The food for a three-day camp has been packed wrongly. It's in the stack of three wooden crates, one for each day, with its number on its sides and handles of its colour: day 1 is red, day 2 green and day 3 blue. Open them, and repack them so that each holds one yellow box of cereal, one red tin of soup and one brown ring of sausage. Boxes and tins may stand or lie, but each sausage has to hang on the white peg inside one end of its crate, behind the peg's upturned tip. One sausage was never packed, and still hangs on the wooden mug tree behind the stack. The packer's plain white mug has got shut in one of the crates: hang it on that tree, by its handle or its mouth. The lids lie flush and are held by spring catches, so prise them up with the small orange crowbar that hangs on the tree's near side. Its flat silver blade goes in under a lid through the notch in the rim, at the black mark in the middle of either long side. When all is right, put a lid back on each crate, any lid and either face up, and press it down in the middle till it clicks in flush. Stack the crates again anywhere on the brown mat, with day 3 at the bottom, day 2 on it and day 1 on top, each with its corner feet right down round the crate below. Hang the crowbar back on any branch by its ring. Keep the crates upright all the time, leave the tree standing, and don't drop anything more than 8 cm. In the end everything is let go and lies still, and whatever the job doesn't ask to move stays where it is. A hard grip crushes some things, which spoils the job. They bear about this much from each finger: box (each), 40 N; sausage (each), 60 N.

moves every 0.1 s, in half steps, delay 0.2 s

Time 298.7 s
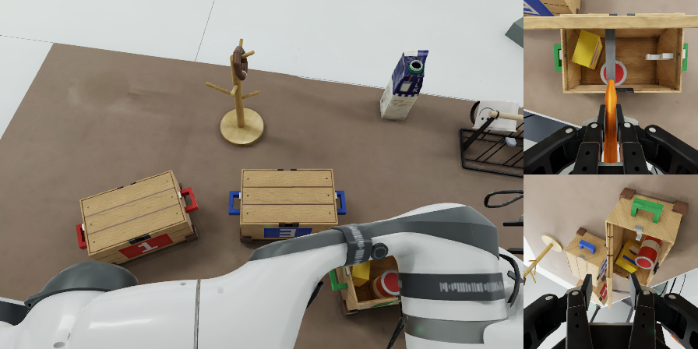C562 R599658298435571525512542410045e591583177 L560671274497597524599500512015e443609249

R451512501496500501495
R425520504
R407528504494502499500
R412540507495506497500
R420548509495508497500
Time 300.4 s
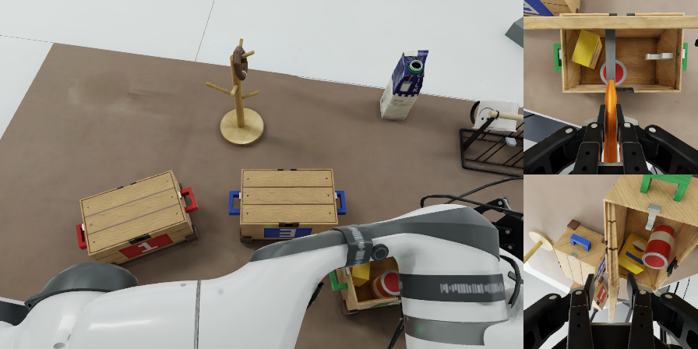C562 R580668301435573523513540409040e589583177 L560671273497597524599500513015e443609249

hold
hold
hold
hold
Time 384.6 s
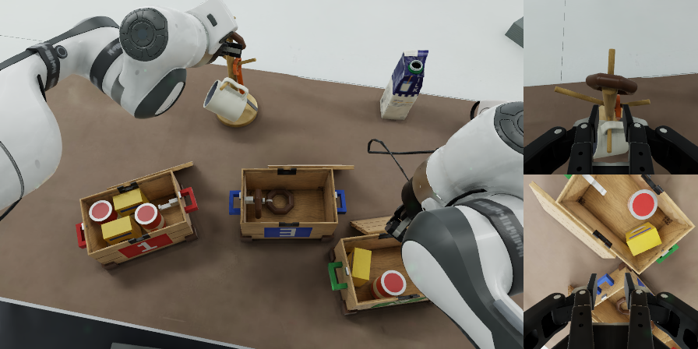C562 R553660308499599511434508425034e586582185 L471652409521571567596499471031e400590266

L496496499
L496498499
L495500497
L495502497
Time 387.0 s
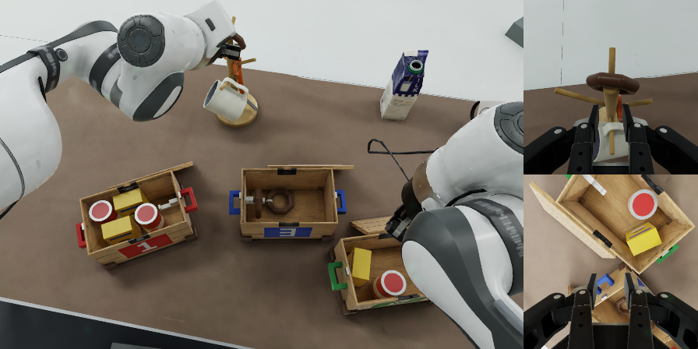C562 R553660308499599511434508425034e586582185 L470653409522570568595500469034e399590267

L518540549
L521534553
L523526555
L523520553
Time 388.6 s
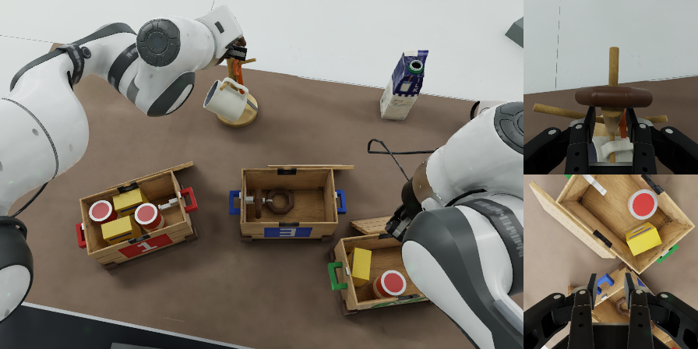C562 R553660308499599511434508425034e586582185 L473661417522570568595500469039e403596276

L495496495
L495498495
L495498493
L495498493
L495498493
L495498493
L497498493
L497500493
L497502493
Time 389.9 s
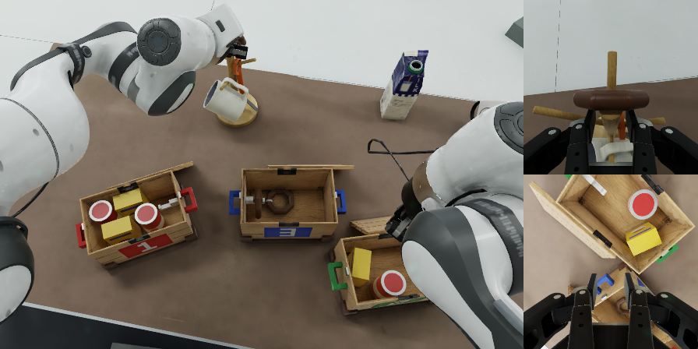C562 R553660308499599511434508425034e586582185 L473661418522569569595500469039e403596276

L498502498500502500462
L500500500500502500477
L500500500500502500478
L500500500500502500478
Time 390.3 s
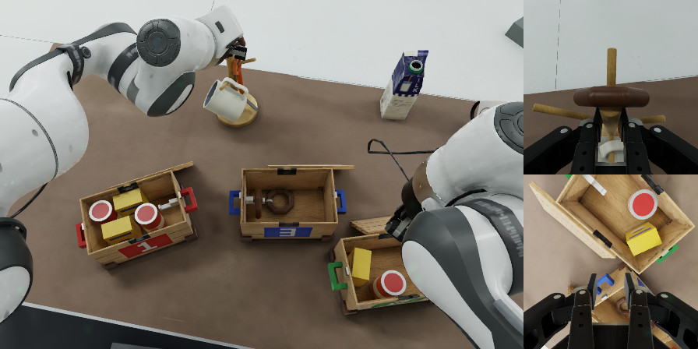C562 R553660308499599511434508425034e586582185 L473661417522569568595500469022e403596275

L500500500500502500478
hold
hold
hold
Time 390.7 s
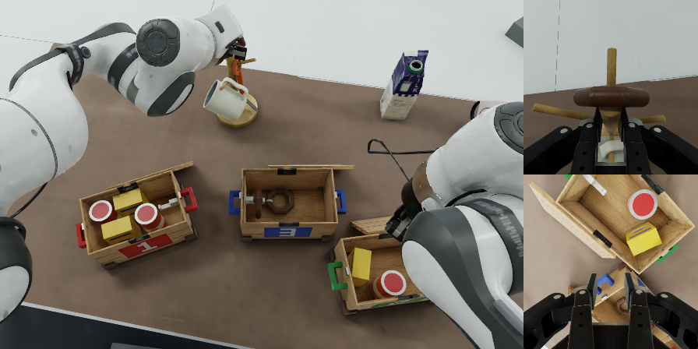C562 R553660308499599511434508425034e586582185 L473661417523569568595500468022e403596275

hold
hold
hold
hold
hold
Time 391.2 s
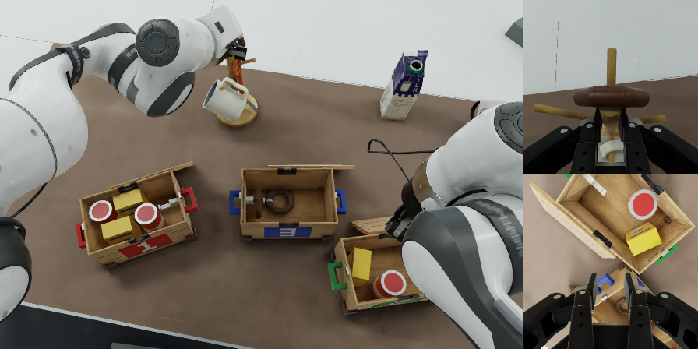C562 R553660308499599511434508425034e586582185 L473661417523569568595500468022e403596275

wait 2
L500494500
L500488500
L501486496500508500490
L502482491500518500490
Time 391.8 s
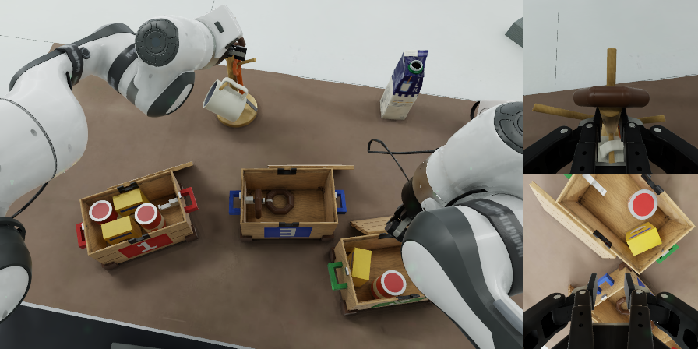C562 R553660308499599511434508425034e586582185 L473661417523570568595500468022e403596275

L505482485500532500490
L508482480500540498490
L510482478502544498490
L512482477503546495490
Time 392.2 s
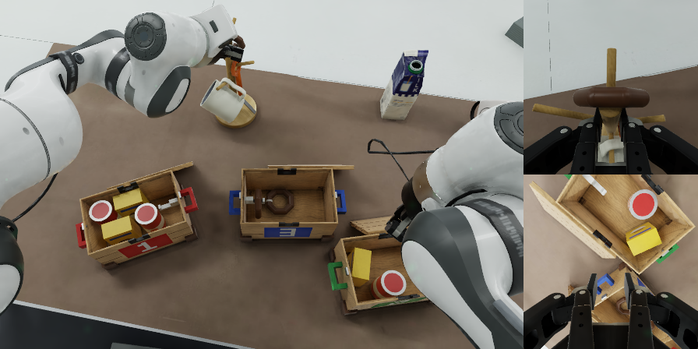C562 R553660308499599511434508425034e586582185 L473661416530571564591501457022e400595276

L516482478503546495490
L516482478501546496490
L517482482502546498490
L518484488499548496490
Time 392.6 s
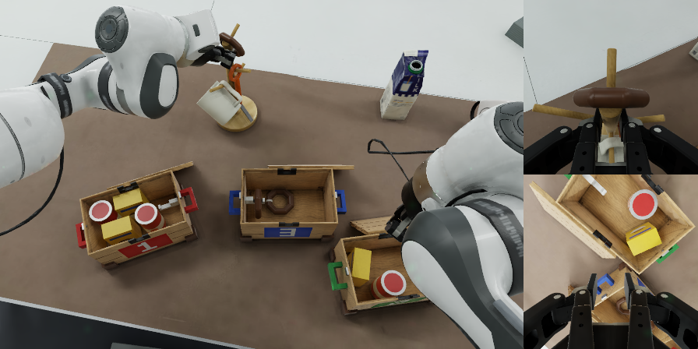C562 R553660308499599511434508425034e586582185 L473661412545570555577501436022e393594276

L519482494499548494490
L522484496498548492490
L522484500497548493490
L521484502496548491490
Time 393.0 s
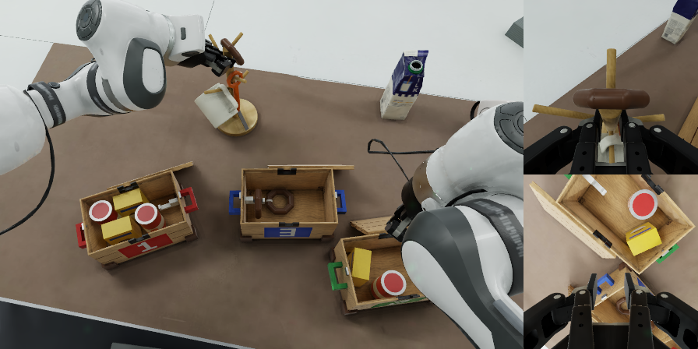C562 R553660308499599511434508425034e586582185 L474661407554571545561503421022e388594276

L521486502494550491490
L519486502494550489490
L518486500494550489490
L517484503494548489490
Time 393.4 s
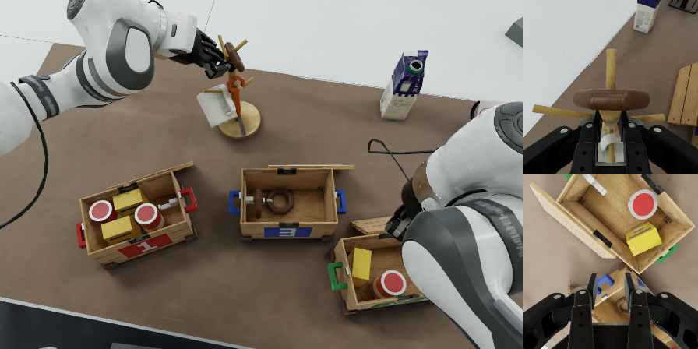C562 R553660308499599511434508425034e586582185 L475660403563572527536504407022e383597280

L515486503494548491490
L511486506494548491490
L508488511497542493490
L507490517497538494490
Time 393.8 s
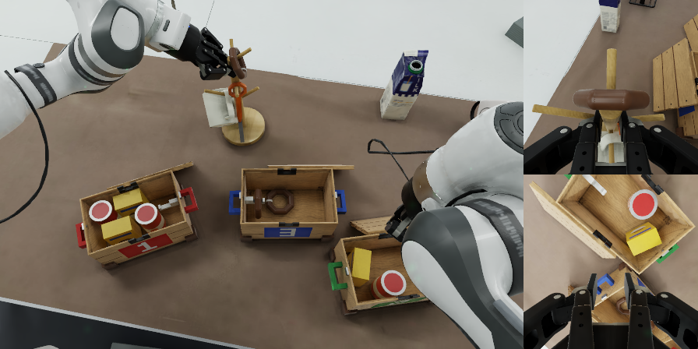C562 R553660308499599511434508425034e586582185 L477661399569572508510501400022e380601286

L505492526497522494490
L504496530497512496490
L503500534
L500504533
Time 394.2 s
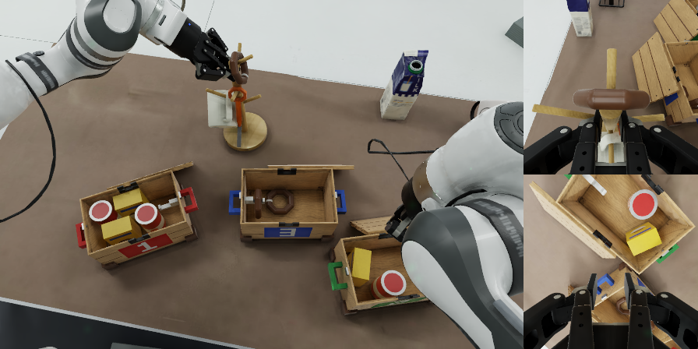C562 R553660308499599511434508425034e586582185 L478661396571570493490500400022e379607292

L498504531
L496502531
L494502532
L494502532
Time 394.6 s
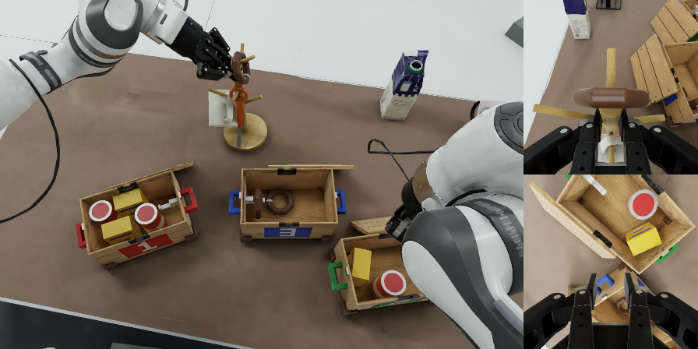C562 R553660308499599511434508425034e586582185 L479661396571570491488500401022e379608294

L494502532
L492502532
L492502530
L489502527
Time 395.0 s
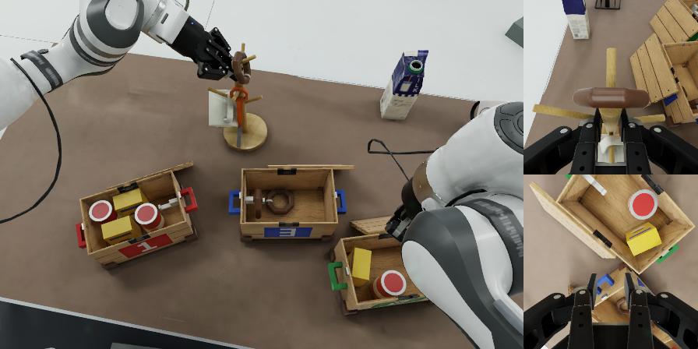C562 R553660308499599511434508425034e586582185 L479661397571570491488499401022e379609295

L489504518
L490504512
L492504510
L493506507
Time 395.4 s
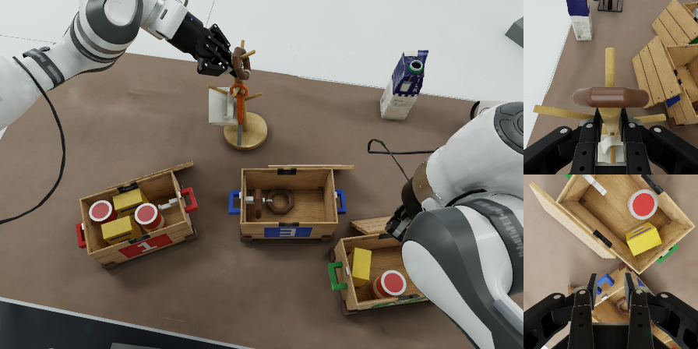C562 R553660308499599511434508425034e586582185 L479660399572569491488498401022e379612297

L493506505
L493504505
L493504505
L495504505
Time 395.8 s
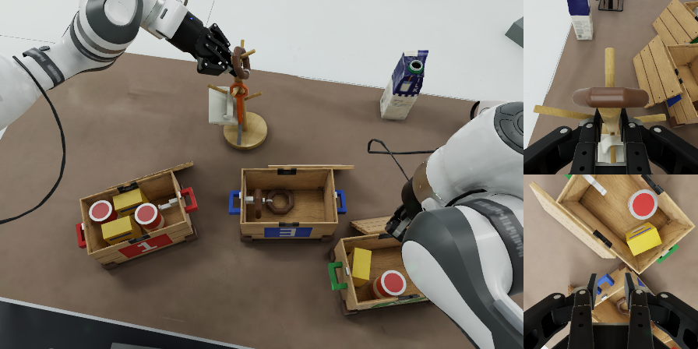C562 R553660308499599511434508425034e586582185 L479660399572569491489499401022e379612297

L495504505
L494504503
L496504503
L496504501
L496504501
L496504501
L496504501
L496504501
L498504500
L498504500
L498504500
L498504500
L498498500
L498494500
L496490503
L495486505
L493486507
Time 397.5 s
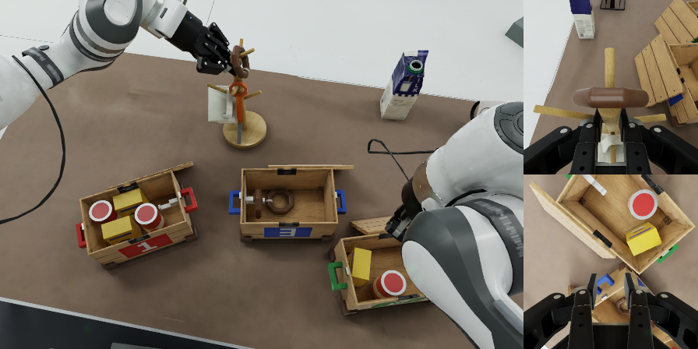C562 R553660308499599511434508425034e586582185 L478660400572569492490499401022e379612297

L494486509
L495486507
L497486507
L502490502
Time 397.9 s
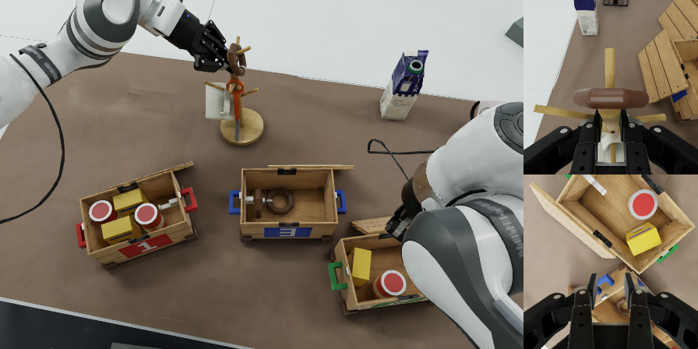C562 R553660308499599511434508425034e586582185 L476661402570571494491501400022e379612297

L506492497497502494490
L507496495497502494490
L509498492
L509500492
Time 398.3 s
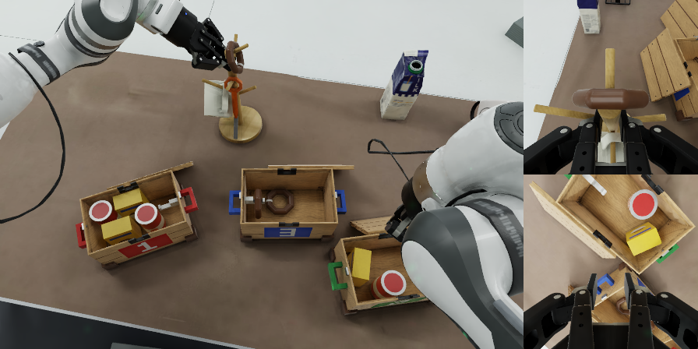C562 R553660308499599511434508425034e586582185 L475661404570571494491501400022e379613298

L509502492
L510502490
L512502487
L515502483
L517504480
L520504476
L521504471
L521504471
L517504472
L513502473
L511502475
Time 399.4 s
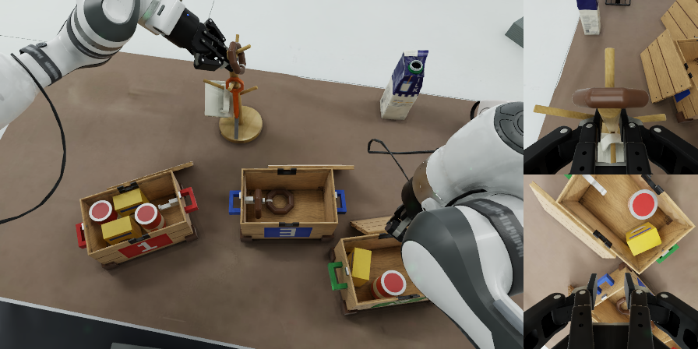C562 R553660308499599511434508425034e586582185 L477661404571571495491501400022e379613298

L510502476
L510502476
L510502476
L510502476
L510502476
L510502476
L510502476
L510502476
L510502476
R489508508500484500506 L505500483495502497520
R479514516498468498506 L500500490495502497520
R457528533498436498505 L498498490495502497520
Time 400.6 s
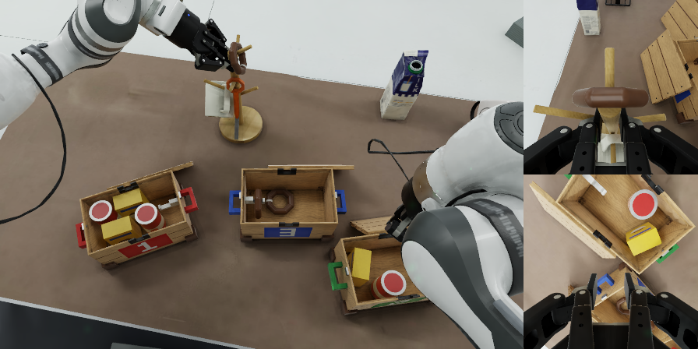C562 R553660308499599511434508425034e586582185 L477661403571571495491501400022e379613298

R441542550496410499500 L500494490495504497514
R428554569493392497500 L499474486497504494500
R418558581489382498500 L497456482497506494500
R409558589489378498500 L484442483497506494500
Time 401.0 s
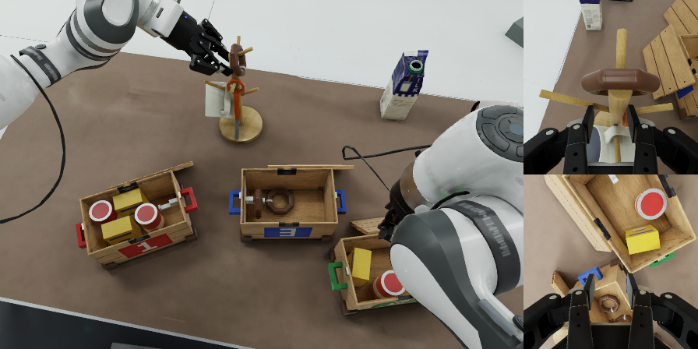C562 R548663309498599511460510409039e586581189 L474663405570571495493501400042e379613298

R404556594489376498500 L474432481497506494500
R402556593489374498500 L455416478497508494500
R402556591489374498500 L442400477497508494500
R401556589489374498500 L446400474497508494500
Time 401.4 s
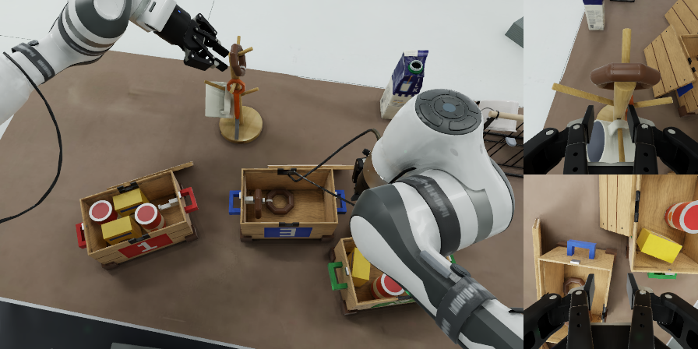C562 R537670318497600507521507403039e582582203 L470660407570571496493501400042e378613298

R403556586489376498500 L456406472497508494500
R404556582491376496500 L481428467497508494500
R406558582493374495500 L503446465497508493500
R415570576493384495500 L517458464497508493500
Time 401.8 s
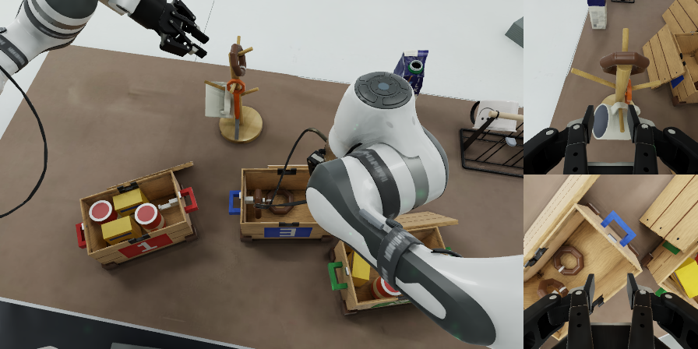C562 R525678328498600503575504435039e574585219 L460651408569572497494501400042e376612297

R424582572495394493500 L521464461495510493500
R450586555495428495500 L521464463495508493500
R470586543495456497500 L519464464495508493500
R486560531496478499500 L517466470497506493500
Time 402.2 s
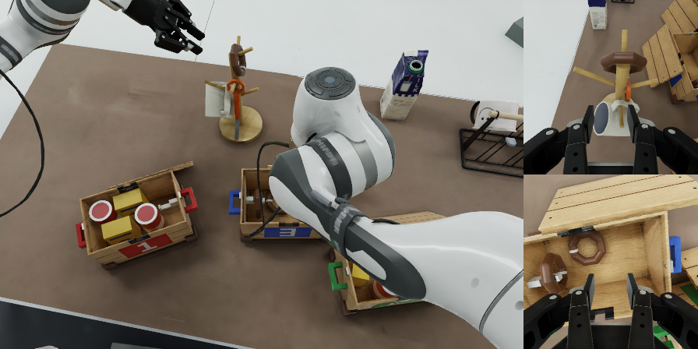C562 R513687336499600502599501485039e567591231 L459650408569572496493501400042e375612296

R494536524496488501500 L510472478497504493500
R496516519496492501500 L504484487
R496506519498494502500 L499496494
R495508517498494502500
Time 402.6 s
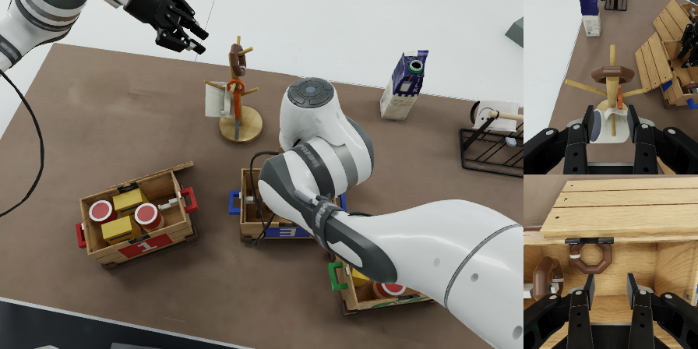C562 R511695339501600500600499497039e565595237 L461645404571570493490500400042e376611296

R497510515496494501500 L500506500
R499512515496496501500 L502508500
R498512513 L502508500
R499510506 L502506500
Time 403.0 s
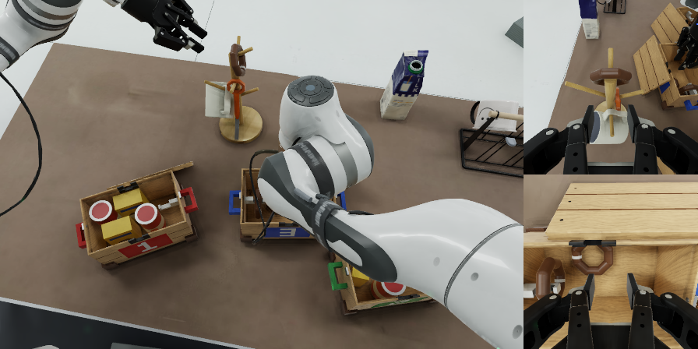C562 R510695340500600501600500499039e565595237 L461645404572569493490500401042e375610295

L500504502
hold
R501494494
R501494494
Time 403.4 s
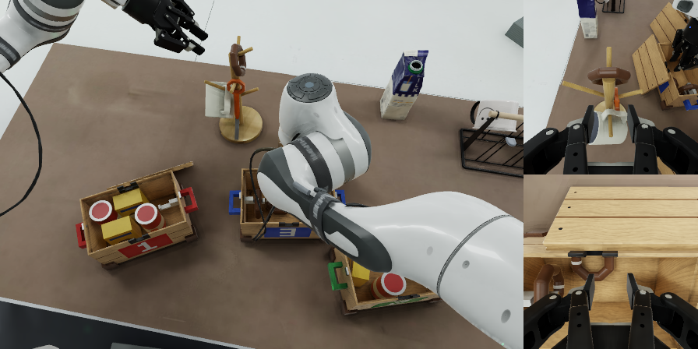C562 R510697342500600499600500499039e564597240 L461645404572569492489499401042e375610295

R503496495
R503496495
R503496495
R503496495
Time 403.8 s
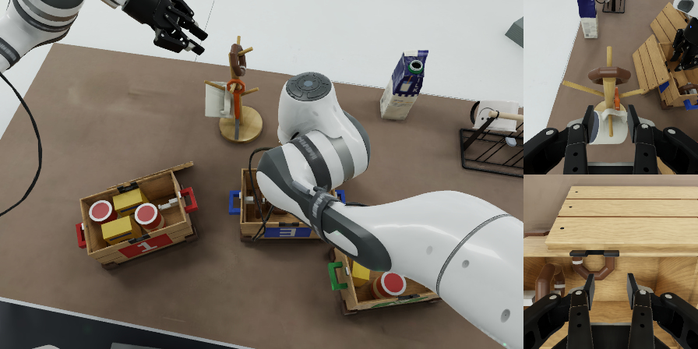C562 R510696341500600499600500500039e564597240 L461645404572569492490499401042e375610295

R503496495
R503496495
R503498495
R503500495
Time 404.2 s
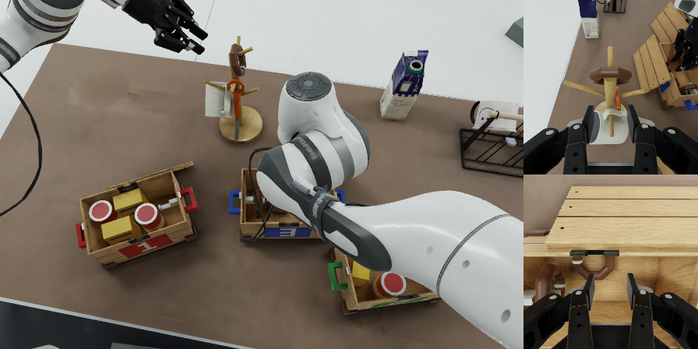C562 R510696341500600499600500500039e564597240 L461645404572569493490500401042e375610295

R503502495
R501502496
R501502496
hold
hold
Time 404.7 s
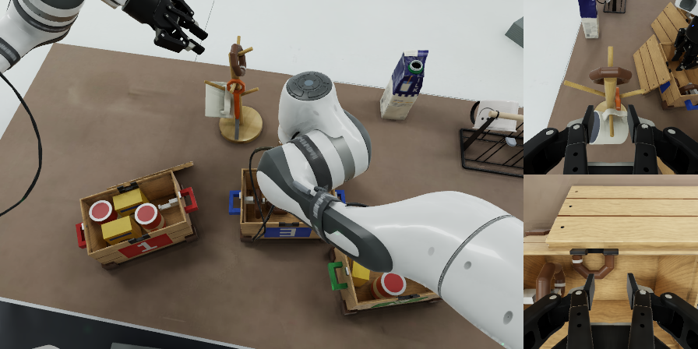C562 R510696341500600499600500500039e564597240 L461645404572569493490500401042e375610295

hold
hold
hold
hold
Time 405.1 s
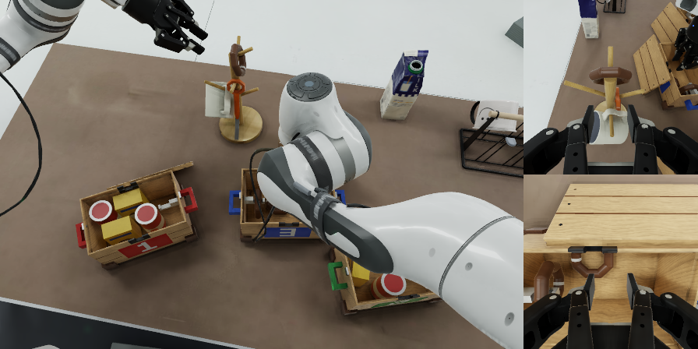C562 R510696341501600499600499500039e564597240 L461645404572569493490500401042e375610295

R498518502
R496532503
R497548505
R495556507
R494562511
R492564514
R493564516
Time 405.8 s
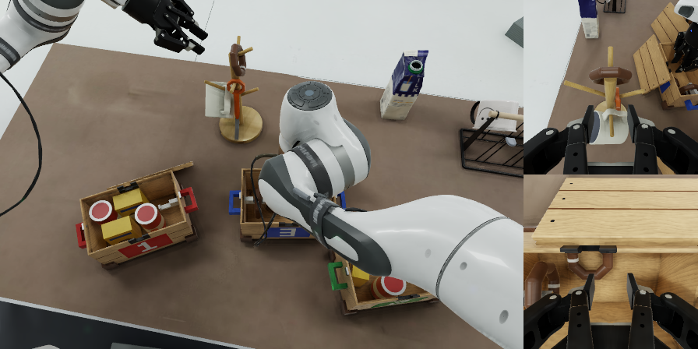C562 R511700340500600499600500500039e564597240 L461645404572569493490500401042e375610295

R493562516
R493560516
R495558515
R495552515
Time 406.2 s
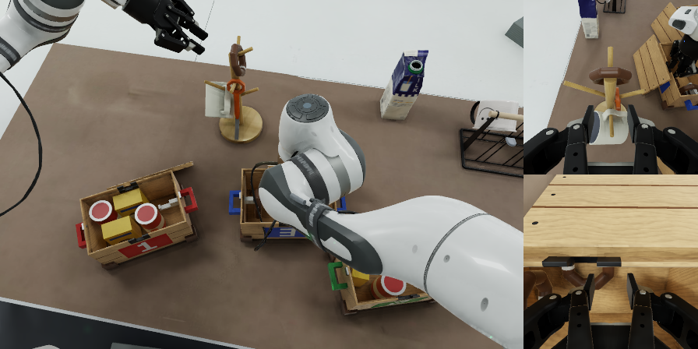C562 R510708339500600499600500500039e563599242 L461645404572569492490500401042e375610295

R497548515
R497534515
R497524515
R497516515
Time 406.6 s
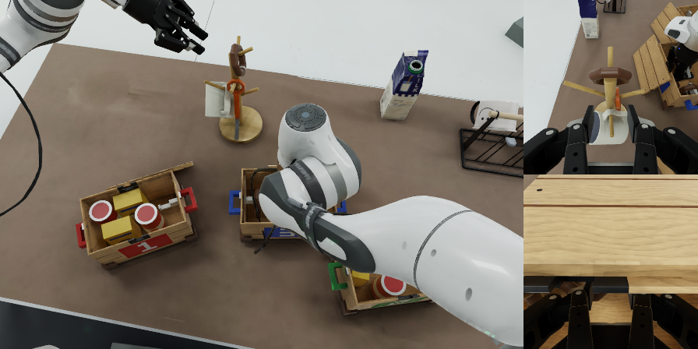C562 R510715339500600498600500500039e563601244 L461645404572569492490500401042e375610295

R497512515
R497510515
R498508513
R498504511
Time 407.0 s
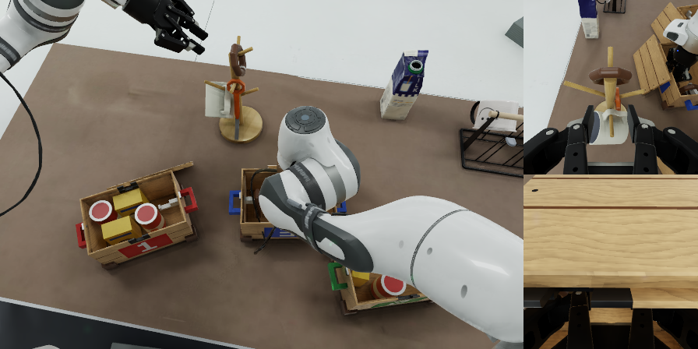C562 R510716340500600499600500500039e562601245 L461645404572569493490500401042e375610295

R498500509
R497498507
R497498505
hold
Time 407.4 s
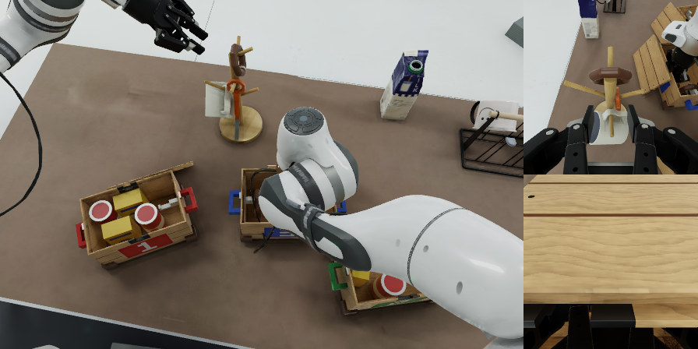C562 R510717341500600499600500499039e562602246 L461645404572569493490500401042e375610295

hold
hold
R501500496
R501500496
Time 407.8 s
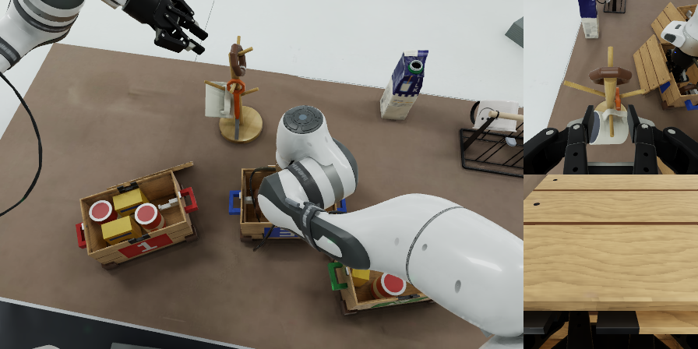C562 R509717342500600500600500499039e562603246 L461645404572569493490500401042e375610295

R501500496
R501498496
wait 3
R500498498500500500460
R500498498500500500460
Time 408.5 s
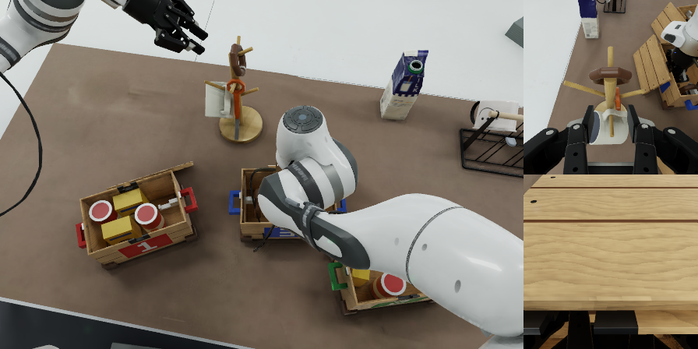C562 R510717341500600499600500499039e562603246 L461645404572569493490500401042e375610295

R500498498500500500463
R500500500500500500479
R500500502502500502480
R500500502502500502480
